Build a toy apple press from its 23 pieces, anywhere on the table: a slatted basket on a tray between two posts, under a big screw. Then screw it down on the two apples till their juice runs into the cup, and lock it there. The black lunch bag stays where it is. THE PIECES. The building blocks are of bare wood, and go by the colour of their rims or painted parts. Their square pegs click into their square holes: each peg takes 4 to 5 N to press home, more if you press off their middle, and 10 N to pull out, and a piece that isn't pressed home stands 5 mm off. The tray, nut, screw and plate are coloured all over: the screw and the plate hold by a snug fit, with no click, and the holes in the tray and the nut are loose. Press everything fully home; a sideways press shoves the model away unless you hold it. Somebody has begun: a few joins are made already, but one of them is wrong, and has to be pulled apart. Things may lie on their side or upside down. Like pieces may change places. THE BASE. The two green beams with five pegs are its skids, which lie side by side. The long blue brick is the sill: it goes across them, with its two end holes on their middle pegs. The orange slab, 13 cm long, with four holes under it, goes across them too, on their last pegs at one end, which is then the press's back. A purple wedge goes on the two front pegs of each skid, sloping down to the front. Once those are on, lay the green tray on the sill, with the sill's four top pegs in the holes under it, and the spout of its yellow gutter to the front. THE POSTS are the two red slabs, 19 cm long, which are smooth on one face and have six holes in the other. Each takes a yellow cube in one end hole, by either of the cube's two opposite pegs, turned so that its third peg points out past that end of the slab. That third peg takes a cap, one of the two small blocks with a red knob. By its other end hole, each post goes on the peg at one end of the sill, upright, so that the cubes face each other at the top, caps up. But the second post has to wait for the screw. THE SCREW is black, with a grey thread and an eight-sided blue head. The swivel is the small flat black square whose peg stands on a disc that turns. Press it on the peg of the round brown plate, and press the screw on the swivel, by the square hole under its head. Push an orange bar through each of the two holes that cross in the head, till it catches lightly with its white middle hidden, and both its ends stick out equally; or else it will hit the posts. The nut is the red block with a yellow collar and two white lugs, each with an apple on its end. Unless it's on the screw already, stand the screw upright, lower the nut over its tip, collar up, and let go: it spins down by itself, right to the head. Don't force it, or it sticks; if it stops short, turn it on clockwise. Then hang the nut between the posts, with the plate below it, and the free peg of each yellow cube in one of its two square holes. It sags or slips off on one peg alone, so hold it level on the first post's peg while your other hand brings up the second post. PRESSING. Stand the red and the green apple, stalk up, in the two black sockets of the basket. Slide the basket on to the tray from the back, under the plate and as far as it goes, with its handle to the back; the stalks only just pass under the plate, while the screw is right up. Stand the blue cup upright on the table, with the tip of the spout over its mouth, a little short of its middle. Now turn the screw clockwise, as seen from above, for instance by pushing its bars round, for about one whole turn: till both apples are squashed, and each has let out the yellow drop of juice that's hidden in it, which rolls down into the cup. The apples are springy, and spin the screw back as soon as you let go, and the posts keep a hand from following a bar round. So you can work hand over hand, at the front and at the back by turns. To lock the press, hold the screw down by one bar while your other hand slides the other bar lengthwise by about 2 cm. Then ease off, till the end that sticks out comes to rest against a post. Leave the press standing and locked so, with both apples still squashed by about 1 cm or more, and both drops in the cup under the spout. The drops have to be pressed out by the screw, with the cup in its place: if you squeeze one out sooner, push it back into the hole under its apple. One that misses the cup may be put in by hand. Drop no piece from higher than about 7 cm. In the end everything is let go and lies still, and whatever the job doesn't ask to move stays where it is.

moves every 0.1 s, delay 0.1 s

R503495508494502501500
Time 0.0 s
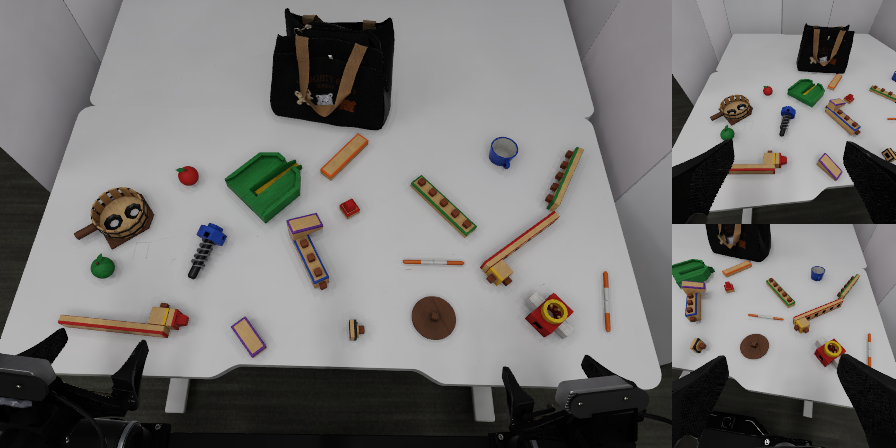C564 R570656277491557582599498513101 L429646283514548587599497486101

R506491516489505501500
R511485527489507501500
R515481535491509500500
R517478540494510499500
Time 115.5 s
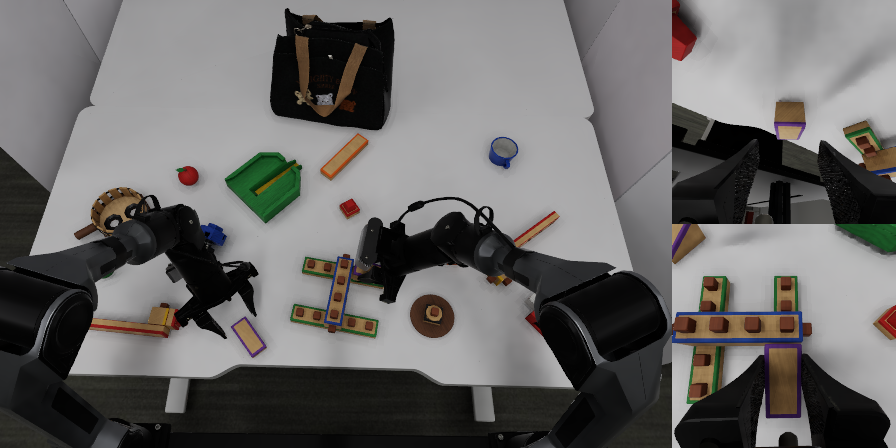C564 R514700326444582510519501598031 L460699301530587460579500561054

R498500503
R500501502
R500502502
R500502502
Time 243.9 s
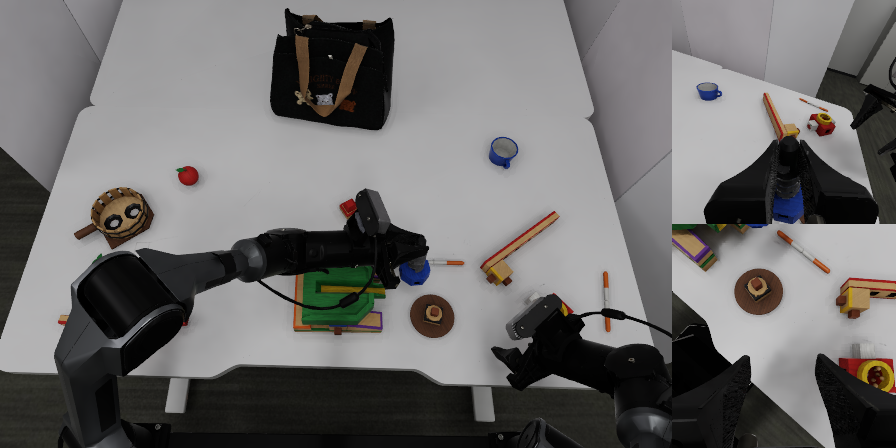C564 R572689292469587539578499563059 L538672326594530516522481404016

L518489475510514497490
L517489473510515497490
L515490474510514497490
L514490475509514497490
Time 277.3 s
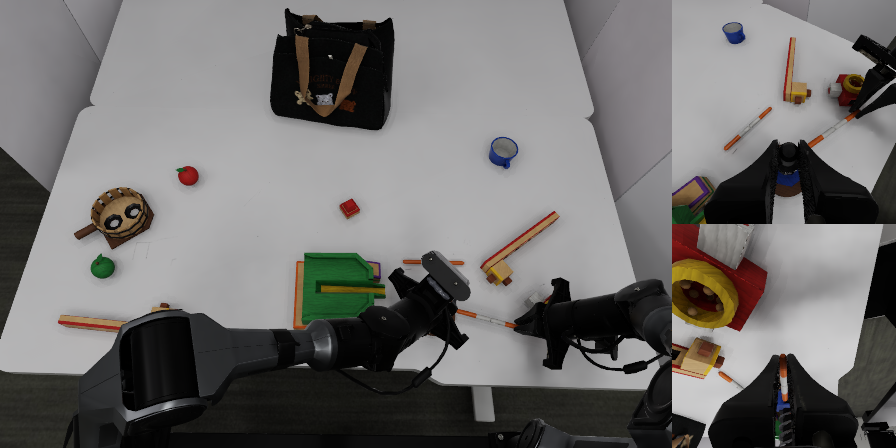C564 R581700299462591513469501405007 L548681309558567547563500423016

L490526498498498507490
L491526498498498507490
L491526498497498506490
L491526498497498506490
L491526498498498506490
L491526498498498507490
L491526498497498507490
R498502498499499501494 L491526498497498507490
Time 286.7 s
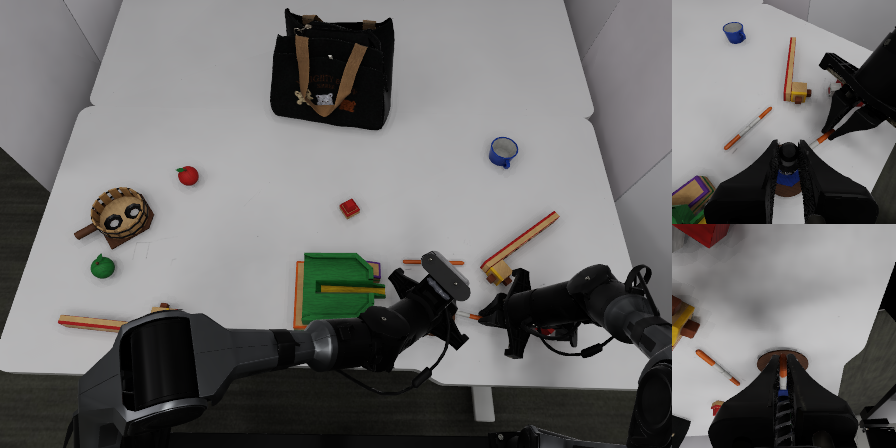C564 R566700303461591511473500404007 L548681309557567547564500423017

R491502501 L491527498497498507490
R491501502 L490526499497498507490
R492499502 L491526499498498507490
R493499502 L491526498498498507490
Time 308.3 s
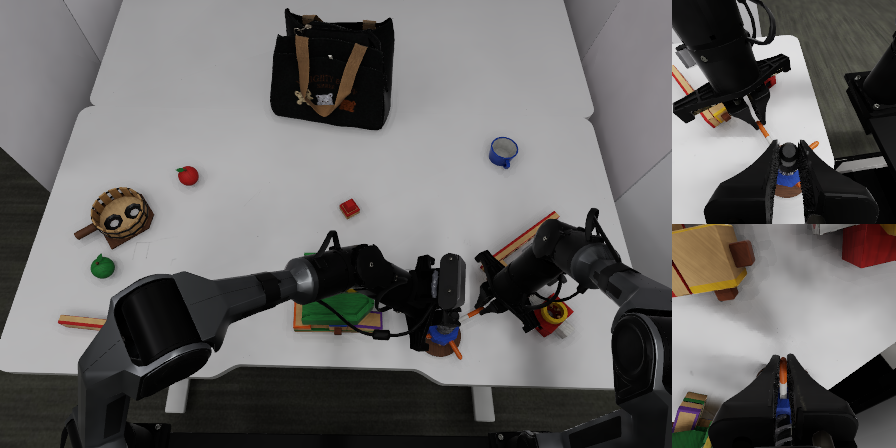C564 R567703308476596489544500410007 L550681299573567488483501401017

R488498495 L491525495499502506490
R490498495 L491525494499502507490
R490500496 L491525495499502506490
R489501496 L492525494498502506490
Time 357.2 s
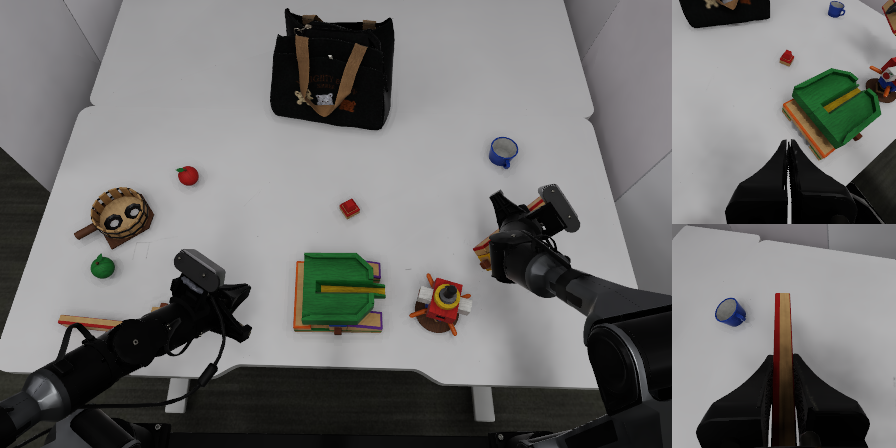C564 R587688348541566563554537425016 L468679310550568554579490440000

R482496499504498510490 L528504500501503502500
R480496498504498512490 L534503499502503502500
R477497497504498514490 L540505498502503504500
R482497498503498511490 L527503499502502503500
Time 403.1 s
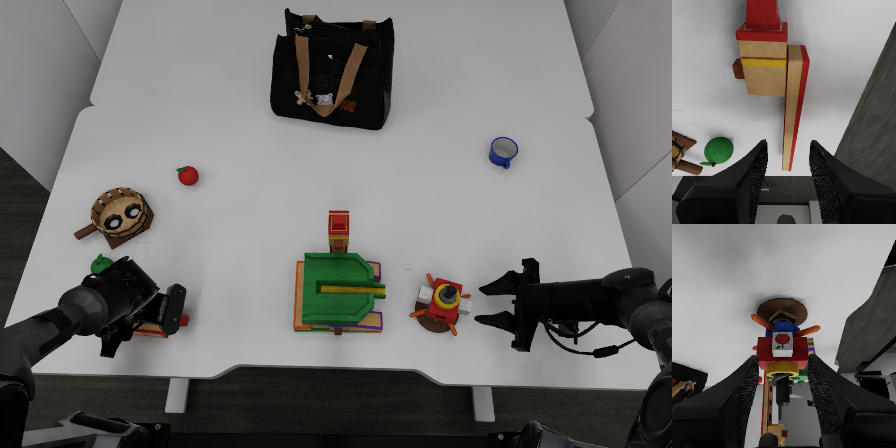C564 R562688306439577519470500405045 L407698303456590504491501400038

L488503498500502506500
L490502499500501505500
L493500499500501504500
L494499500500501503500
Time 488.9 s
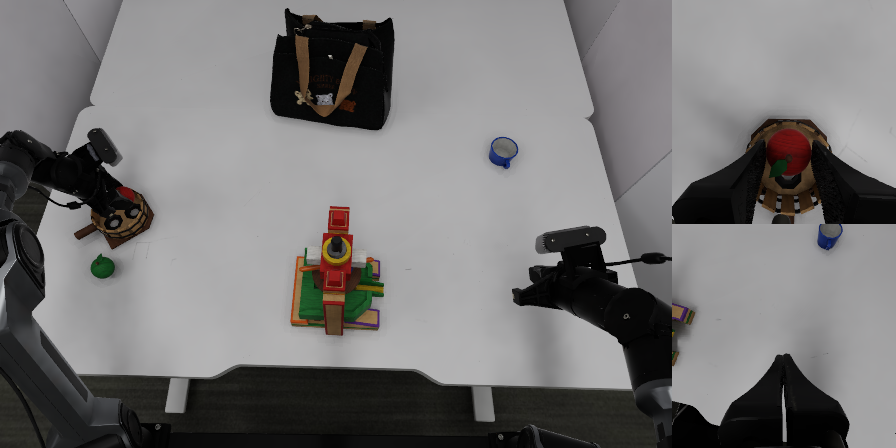C564 R579670314489582556598500519000 L399696364529593523558502419041

L500503497
L500503497
L500503497
L500503497
L500503497
L500503497
L500502498
hold
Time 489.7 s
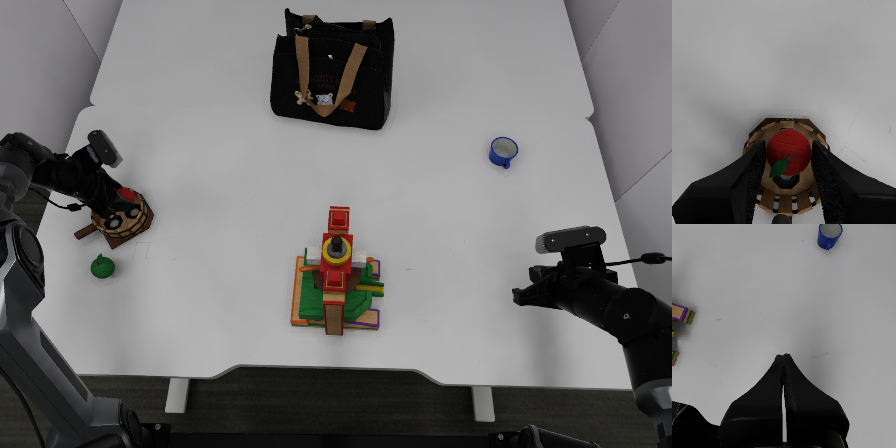C564 R579670314489582556598500519000 L399697363529593523559502419041

hold
hold
L498504500500501501500
L497507501500502502500
L498512501
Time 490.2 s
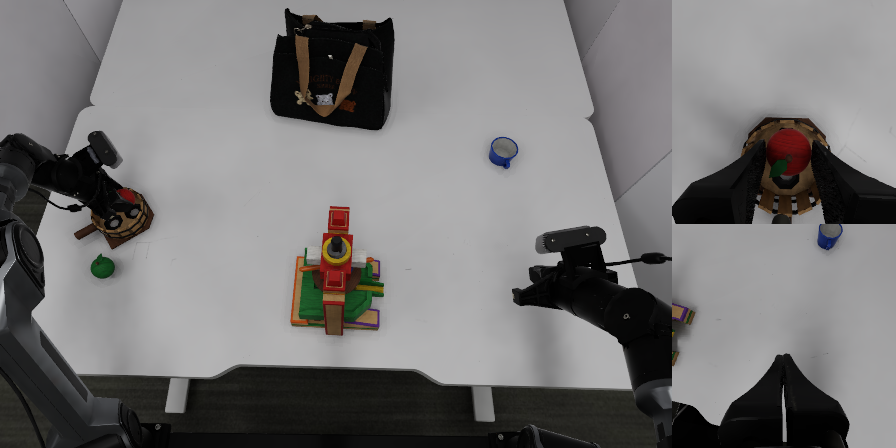C564 R579670314489582556598500519000 L399697363529593523559502419041

L500514501
L501515500
L502514500
L502510501
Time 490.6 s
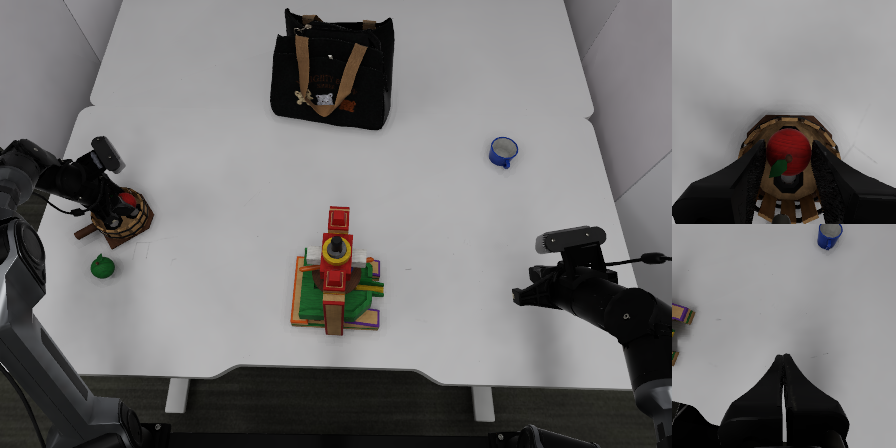C564 R579670314489582556598500519000 L398701363528593523558503419041

L502508501
L503508501
L503507501
L503507501
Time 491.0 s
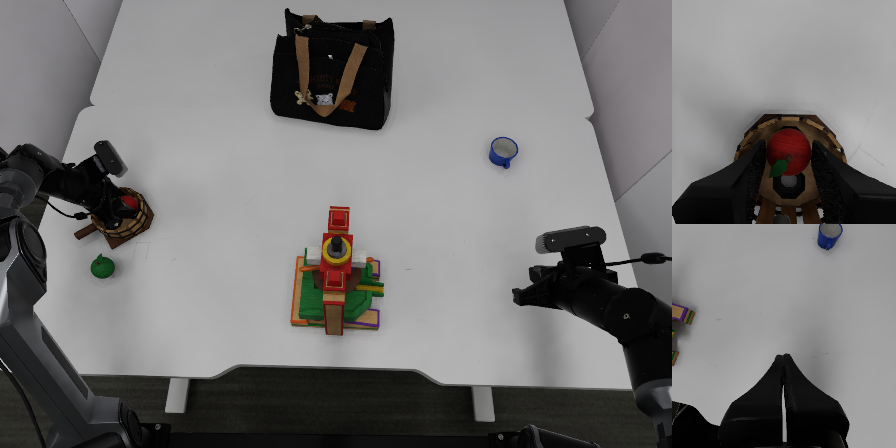C564 R579670314489582556598500519000 L398704363527593523558503419041

L503507501
L503506501
L503505500
L503503500
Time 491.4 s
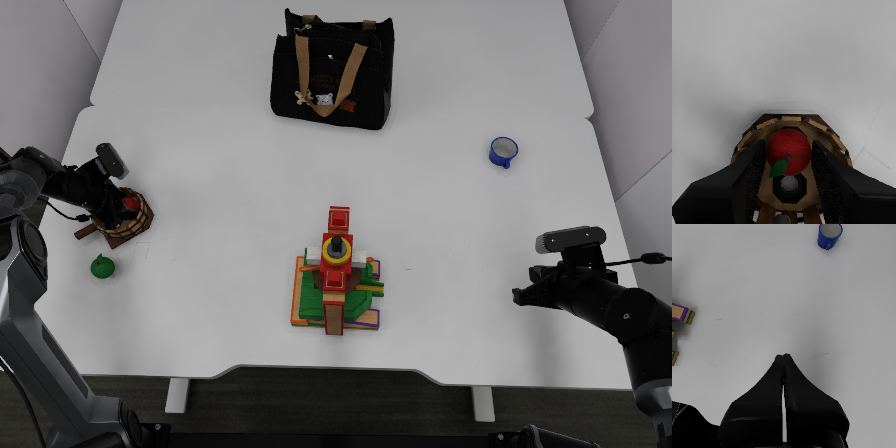C564 R579670314489582556598500519000 L398706363527593523558503419041

L503502500
L503502500
L503502500
L502502500
L502502500
L502502500
L502502500
L502502500
L502502500
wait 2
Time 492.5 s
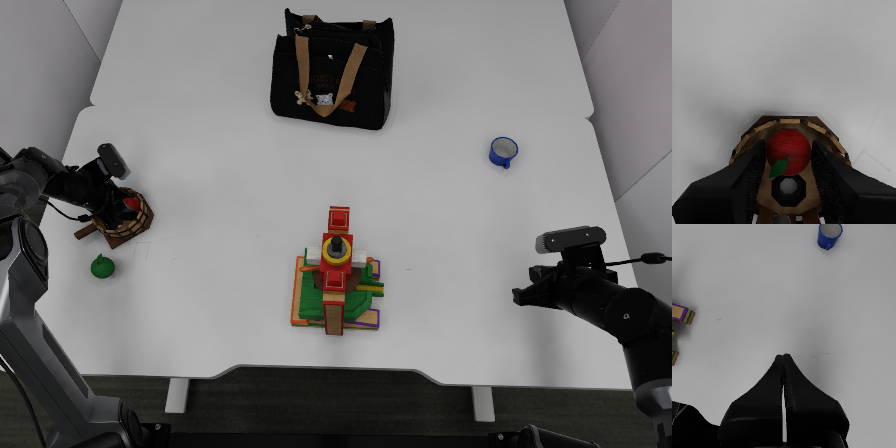C564 R579670314489582556598500519000 L398706363528593523558503419041

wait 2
R495500499503497496500 L501500500500500499500
R489500499506493492500 L502499500
R483500499510490488500 L501500500500500499514
R481500498512488486500 L501500500500500499506
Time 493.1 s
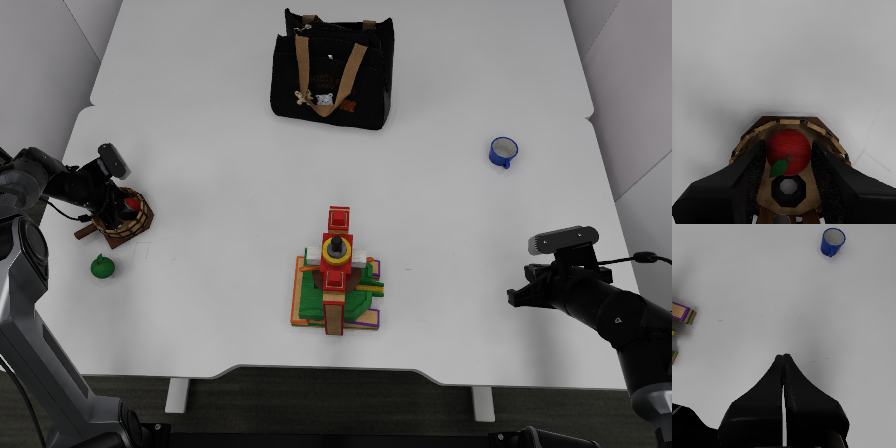C564 R576670315490581558597495524000 L398706363528593523558503419044

R480499498515487487500 L498486497
R479498498516486489500 L495471495
R477498498517485491500 L493459492
R476498499518485493500 L489450490500500501500
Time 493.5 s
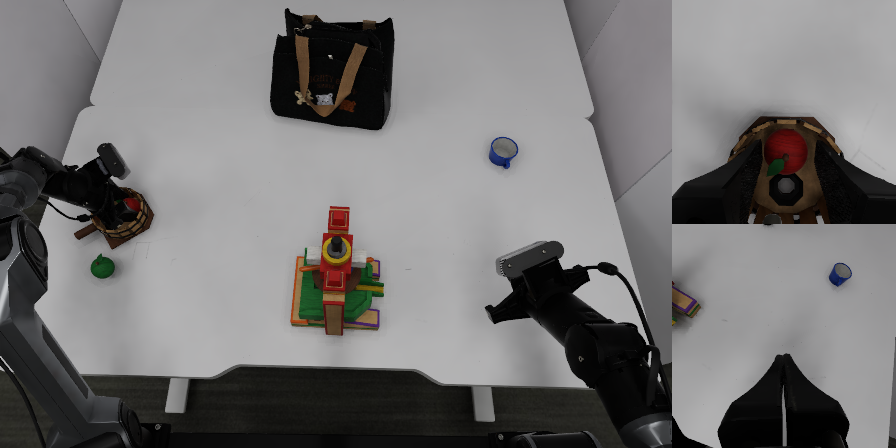C564 R569670314490573568590477537000 L399704362529593522558502418048

R475497499518485495500 L487463478497501506507
R474497499517485497500 L488478465493503510507
R480497498513488498500 L491490466493503509500
R479497498511489500500 L492499462492503509511
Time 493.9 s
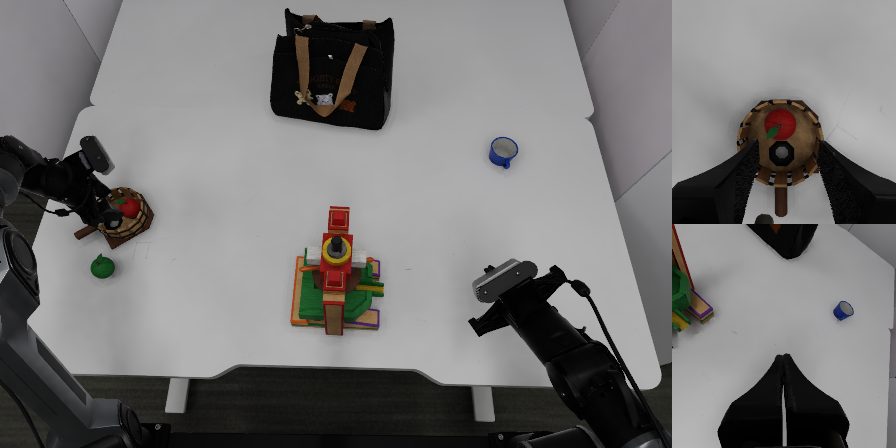C564 R561670315482560578582465546000 L395694357524595519556503417054

R477497497510488501500 L492503459491503511510
R475498497510487502500 L490503458491503512505
R474499497508487503500 L489503458492503514500
R472500496507486504500 L489503458492503514500
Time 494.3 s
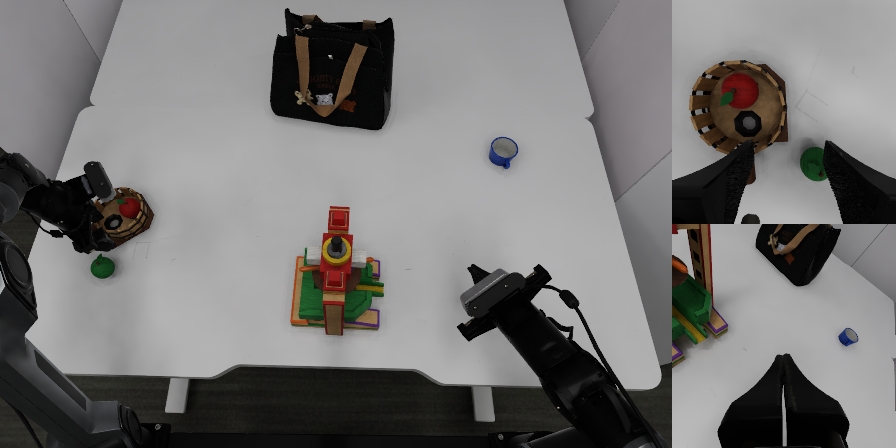C564 R554668315471550581576461552000 L393697342514599508552499415063

R472501496505485505500 L490503459492504514500
R468501495501482508500 L493500475495503510500
R464502494498480510500 L495497489499502506500
R463502493494479511500 L496494498501500503500
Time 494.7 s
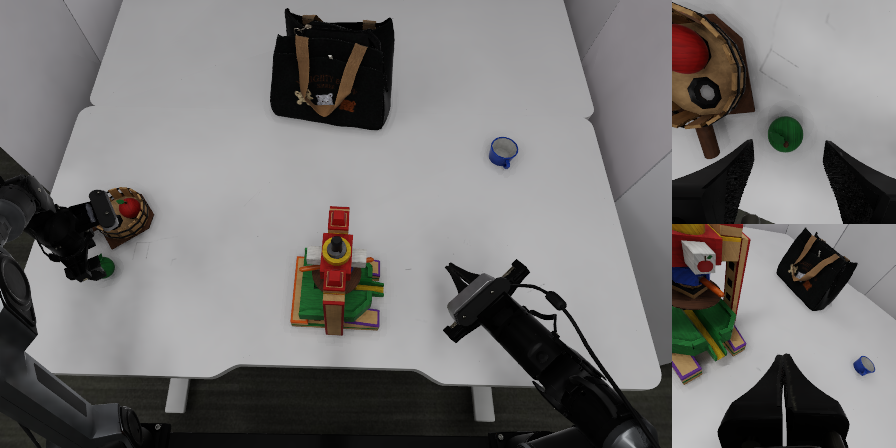C564 R544668315454544578569463562000 L391699331503600499549498413064

R465499494493480512500 L497494500
R468498495491480512500 L497494500
R472499495490481510500 L497494500
R481500495492487506500 L497494500
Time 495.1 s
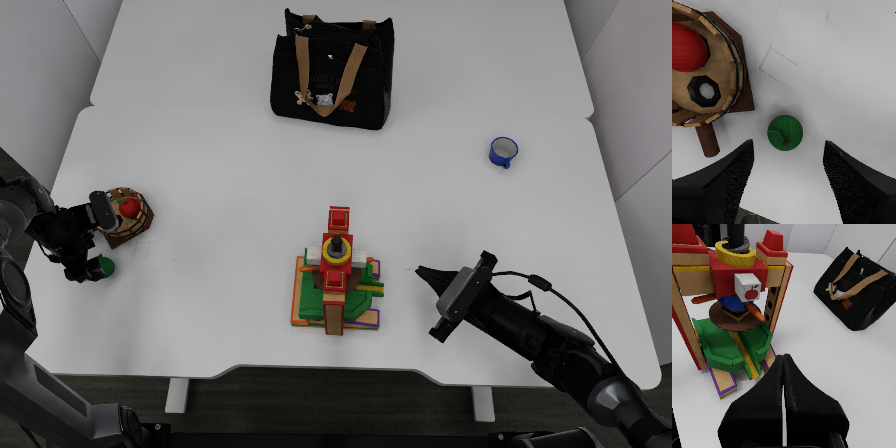C564 R533668314433542561557477579000 L391699330502600499549498413064

R484500495492488505500 L497494500
R487501496492489504500 L497494500
R487501496492489504500 L498495500
R491500496494491503500 L499497500
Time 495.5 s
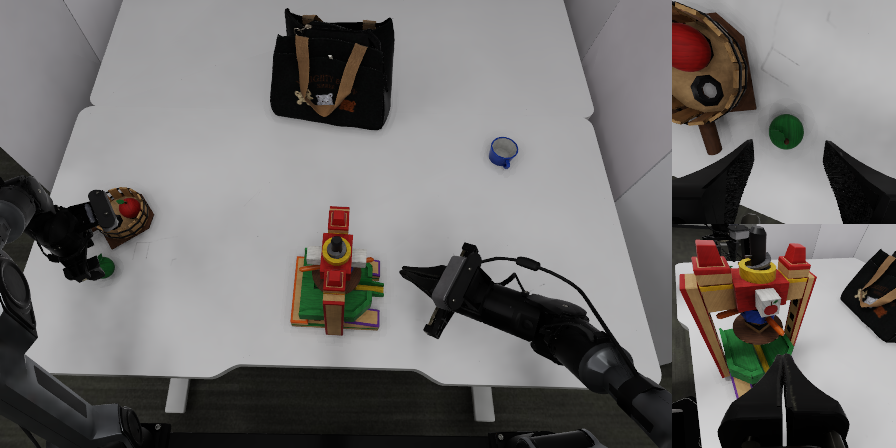C564 R527668314423542547547488587000 L391698331501600500549499413064

R492500497495492502500
R493501497495492502500
R492501497494491502500
R492501497494491502500
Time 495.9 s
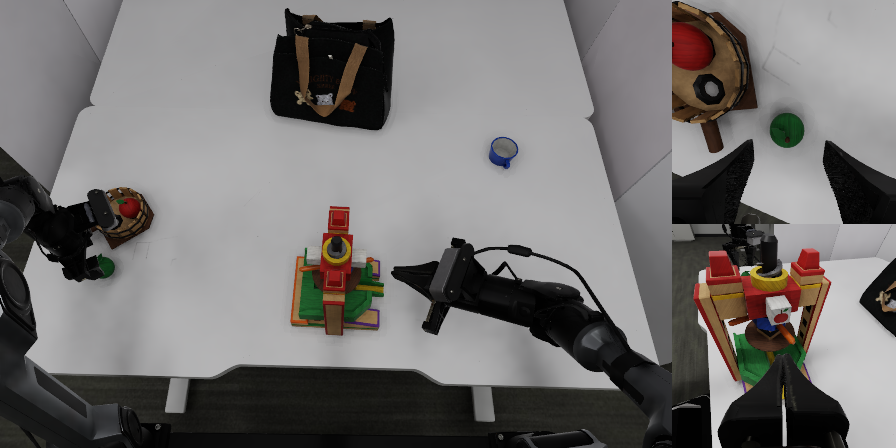C564 R524668313417542537539494592000 L390698331501600500549500413064

R493501497495492502500
R497501497497495501500
R499501497
R501501498
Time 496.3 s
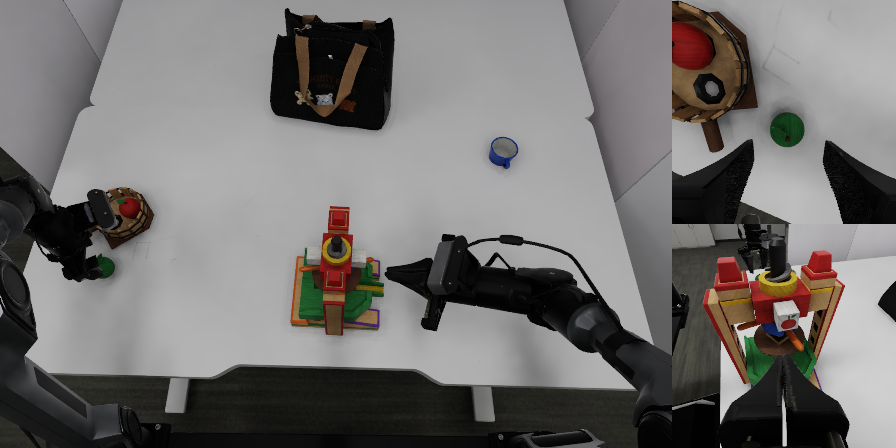C564 R521668313414542529532499595000 L390698331501600500549500413064

hold
hold
hold
hold
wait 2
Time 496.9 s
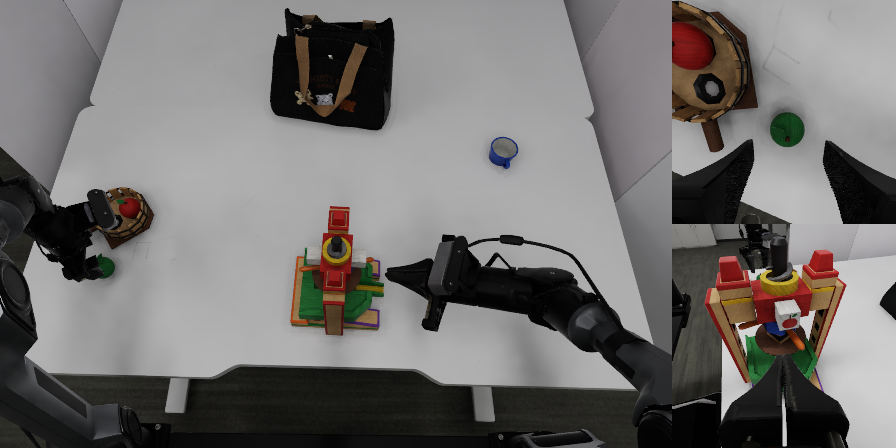C564 R522668313414542528531500595000 L390698331501600500549500413064

hold
R491505503500500500508 L500511501
R483509506 L500522501
R477511508 L501531501
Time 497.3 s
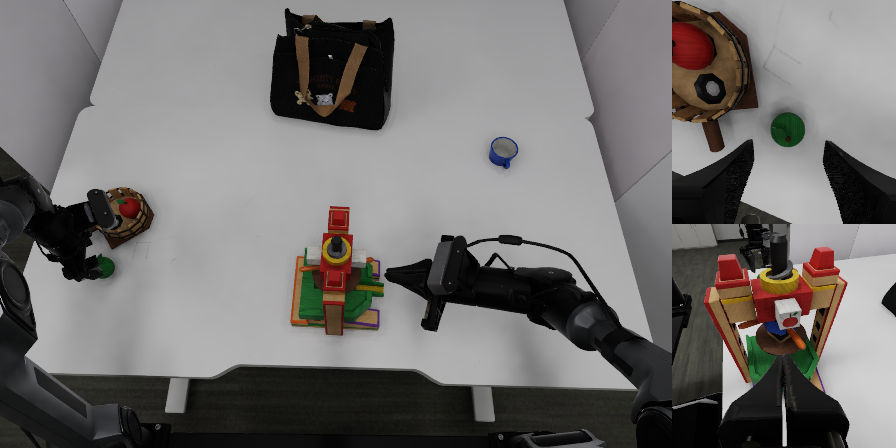C564 R520669313413542527530501595000 L390698331500600501549501413064

R477512511 L503538498
R484509513502502498500 L503529497
R490506515502502498500 L503518497
R495503515 L503509497499500499495
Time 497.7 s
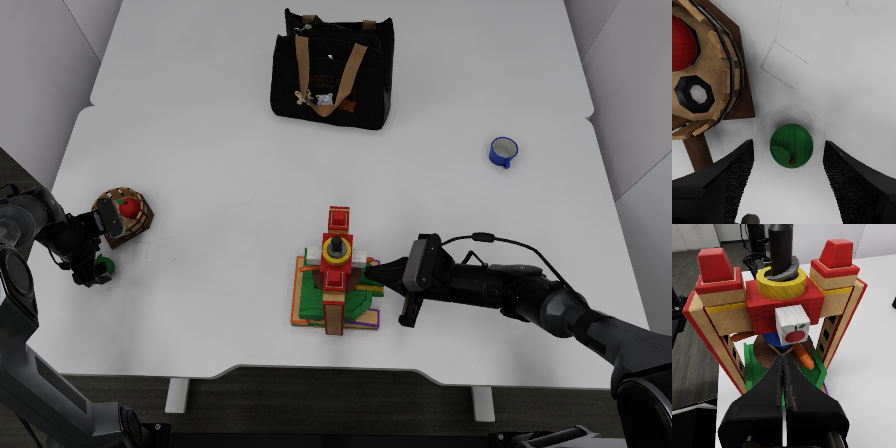C564 R513672315413542527530501595000 L390706332500600502549502413064

R497501515 L503507497498500499495
R497501514 L503507496498500499495
R497501513 L503507496498500499495
R496501512 L502507496498500499495
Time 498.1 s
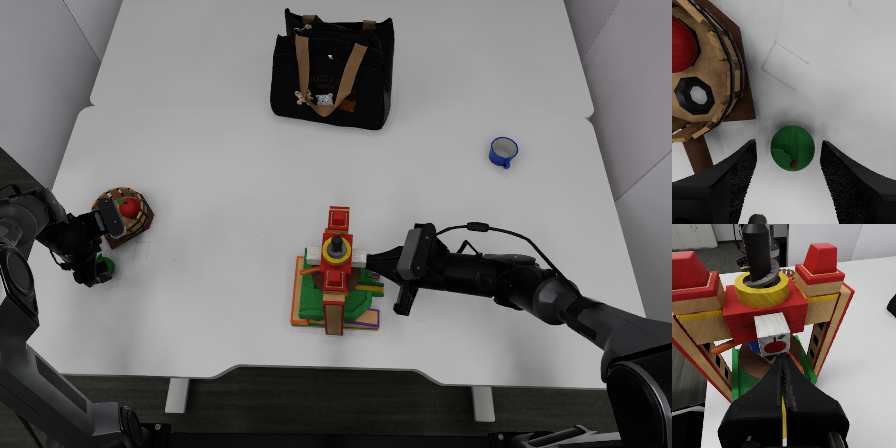C564 R512672320413541528530500595000 L390707332499600502549502413057

R495501512 L502507496498500499495
R500500508 L502507496498500499495
R505499503 L502507496498500499495
R512497498 L502507496498500499495
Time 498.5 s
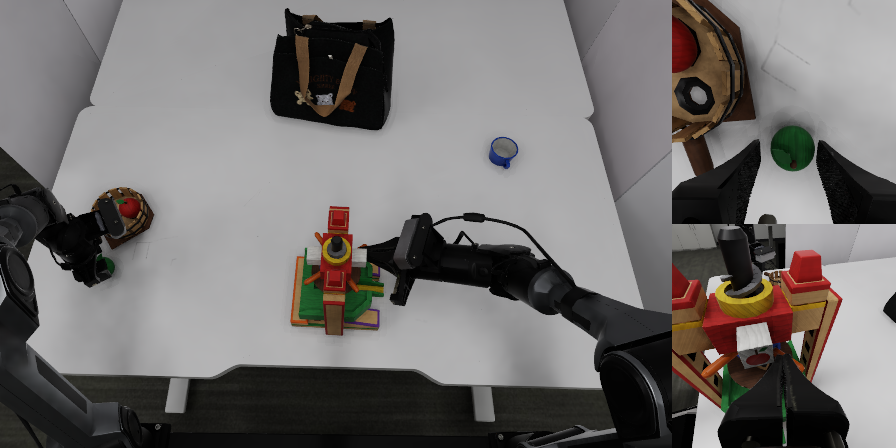C564 R511672323413541528530500595000 L390707332500600502549502413050

R517494496 L502506496498500499495
R515493495 L502504497499500499495
R512493492 L501502499500500499495
R511494492 L501501500500500500495
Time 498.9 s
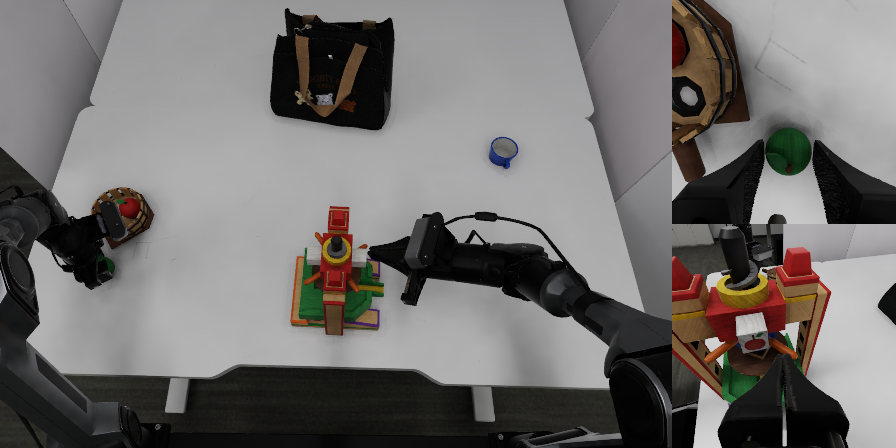C564 R516670323414543529531500595000 L390708331500600500549500413043

R510494493 L500501500500500500495
R509494493 L501501499500500500495
R508495493 L501501500500500500495
R508495493 L501501500500500500508
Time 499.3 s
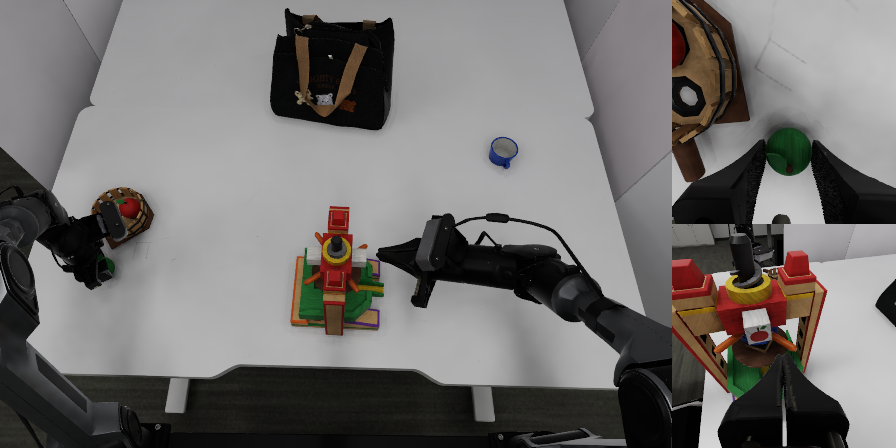C564 R519669321414543528531500595000 L390708331500600500549500413041

R508495494
R506496495
R503497495
R501498496
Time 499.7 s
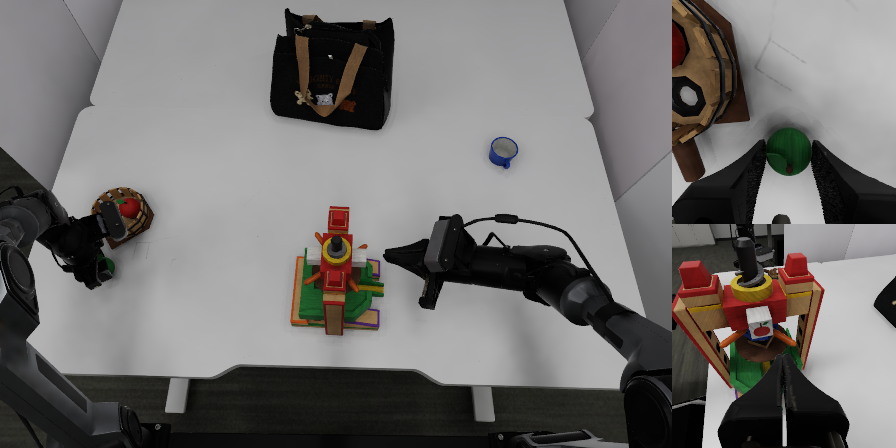C564 R521668320414543528531500595000 L390708331500600500549500413041

R501498496
R501498497
R501498497
R500499497
R500498497
R500498497
R500498497
R500498497
R500498497
R500498497
R500498497
R500499497
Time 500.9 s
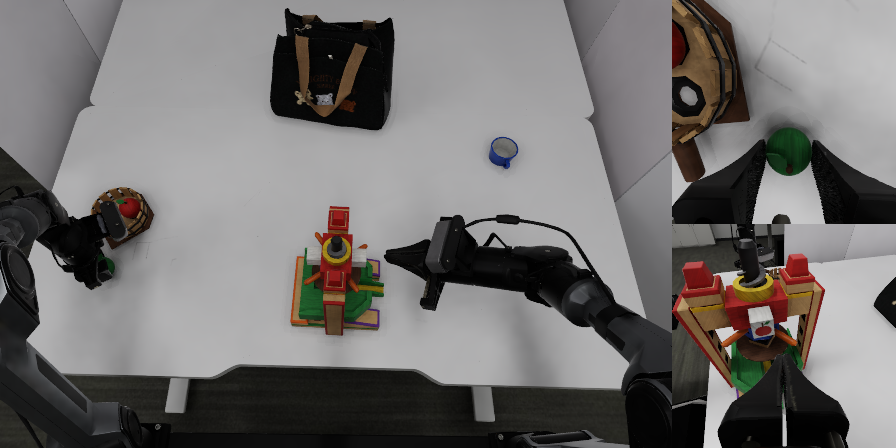C564 R522667320414542528531500595000 L390708331500600500549500413041

hold
hold
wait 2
R503502504497506501514 L500486502
R507504509495511501507 L500472504
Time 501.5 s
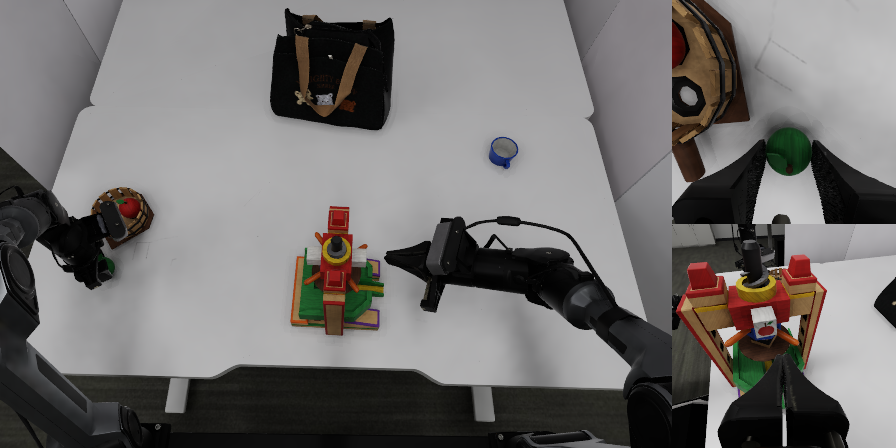C564 R522667319414542528531500595003 L390708331500600500549500413041

R511505513494515502500 L499465516502498500500
R514506517494518501500 L496460527503497501500
R514505517494518501500 L495463532504496502500
R515506517494518501508 L495466534503495502500
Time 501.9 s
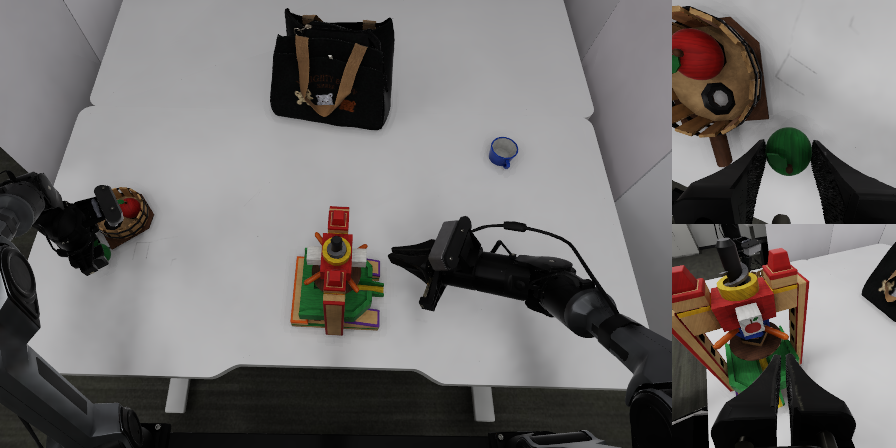C564 R524669322417542537544506590005 L390700337500600502551502414041

R515506517493518501508 L495471535502495501500
R515506517493517501500 L495475533501495501500
R517507519492519501506 L496486532499495500500
R518508520491521502506 L496495532497495500500
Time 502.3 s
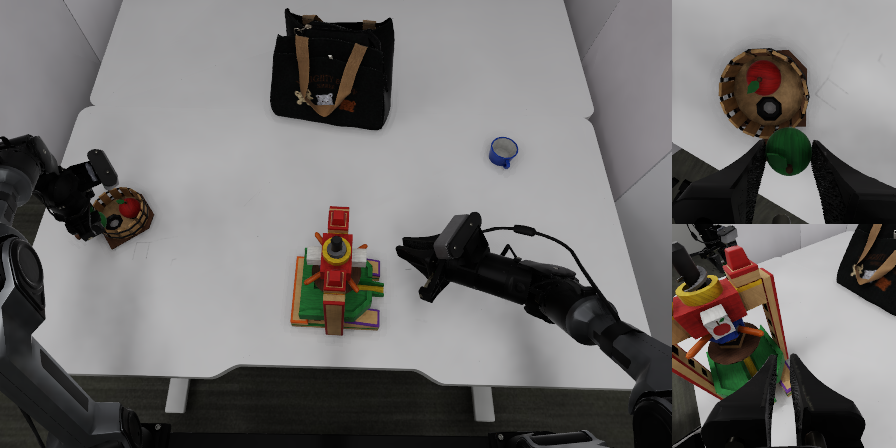C564 R528670326424544548559514580014 L390692349498600506555506417041

R520509522490523502508 L496510522494496499500
R521509522490523503505 L497520511492497498500
R521509521490523503508 L498514503494499498500
R521510521489523503506 L498504500497499499500
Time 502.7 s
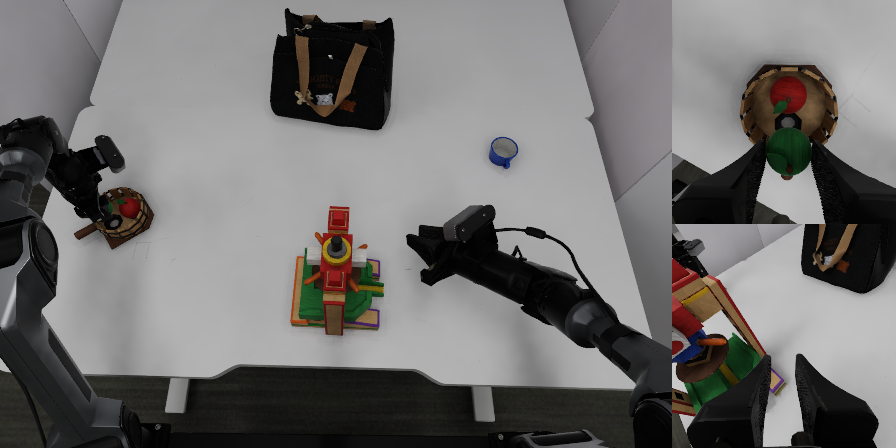C564 R535672332436547561575523562024 L389697356499600500558501419041

R521511521489523504508 L498495500
R521511521489523504506 L498492501
R521511522489523504508 L498492501
R520511522488522505506 L498492501
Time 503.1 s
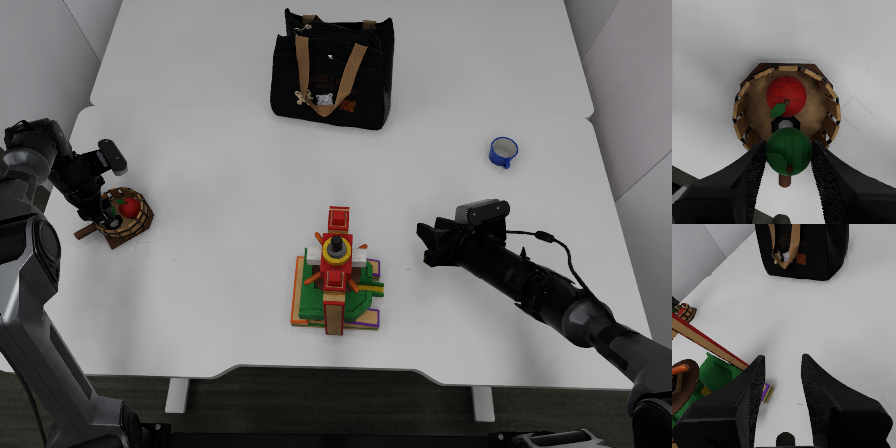C564 R541675338449551570586534538035 L389699356500600498559499419041

R520511522488522505508 L498492501
R520510522488522506505 L498493501
R520511522489522506507 L498494501
R520511521489522506506 L498494500
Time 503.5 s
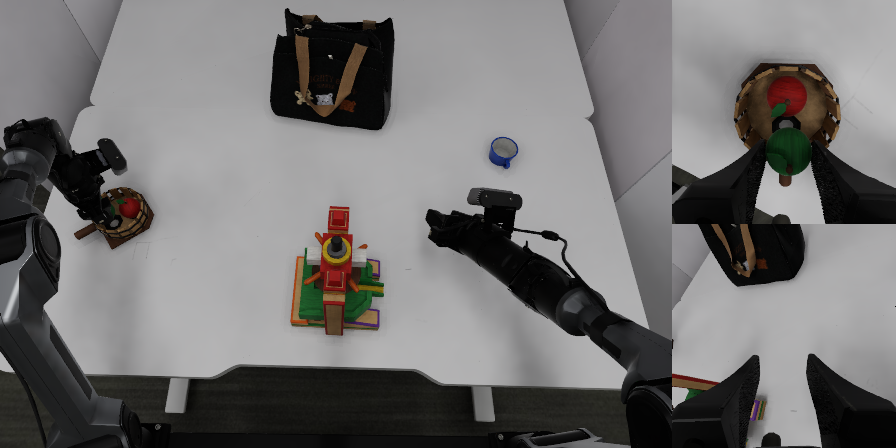C564 R548677344463556574589543512044 L389699356500600498559499419041

R520511520489521506508 L498494500
R519511519488521507505 L498495500
R518511519488521508507 L498495500
R518511519488521508505 L498495500
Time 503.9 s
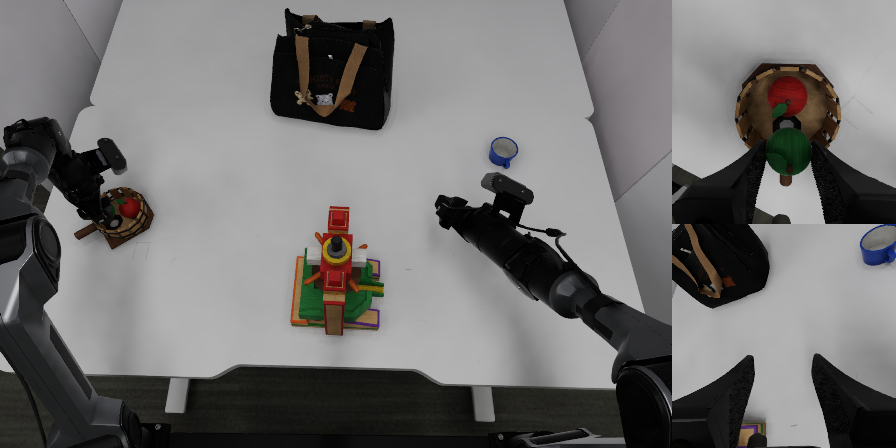C564 R554680350476561575585551486054 L389699356499600499559499419041

R518511518489521508507 L498494500
R519511517489521509506 L498494500
R520511517489522509508 L498495500
R520511517489522510505 L498495500
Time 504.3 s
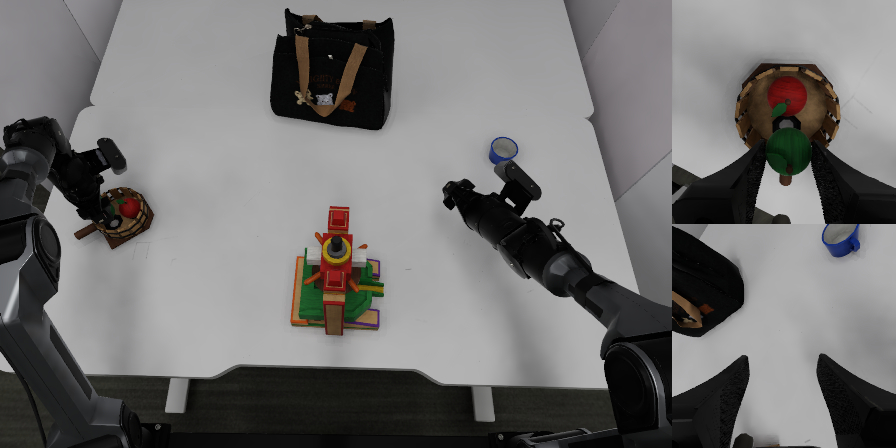C564 R559682356486567573573557462064 L389699356500600498559499419041

R520511517489521510507 L498495500
R519511516490521511505 L499496500
R519511515490520511507 L499497501
R518511515490519511505 L499496501
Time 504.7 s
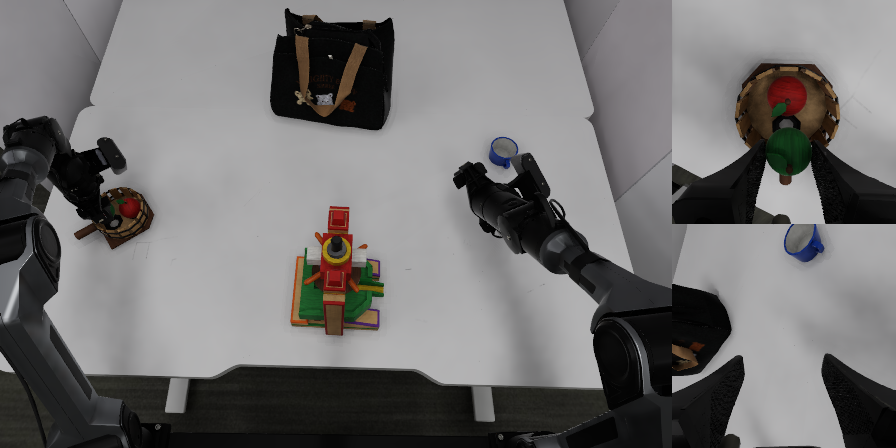C564 R565684361494572569553561441073 L389698356500600498559499419041

R518511515490519511507 L499496500
R517511515490519512505 L499497500
R517511514490519513505 L499497500
R517511514490519514500 L499497500
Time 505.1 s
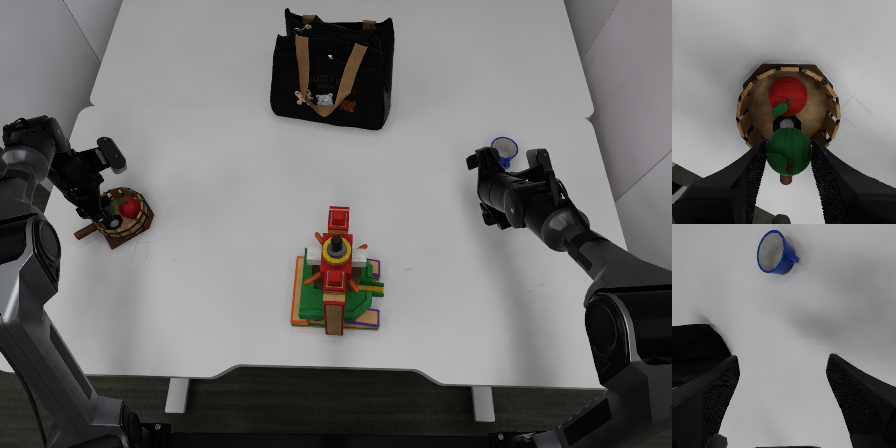C564 R571687366498577563531561427081 L389698357500600498559499419041

R516511513491519514500 L499497500
R516511513491519514500 L499497500
R515511513491518515500 L499497500
R515511513491518516500 L500498500
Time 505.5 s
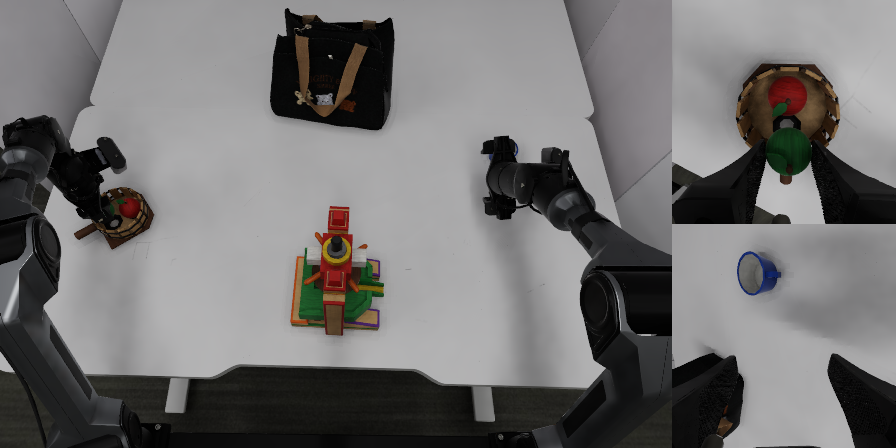C564 R576689371498582558504558418083 L389698356500600498559499419041

R515511513492517516500
R515510513492517516500
R515510513492516517500
R514510513492516518500
